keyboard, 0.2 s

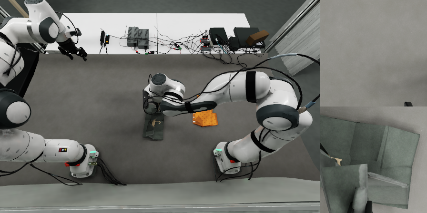R 0 853 359, -1 100 1, -8 -1 100, 13. L -530 683 630, -2 100 3, 99 2 -12, 88. Camera 1060, 2 92 39, 100 -2 0

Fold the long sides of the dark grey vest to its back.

R> a14 f32 w13 q1 x13
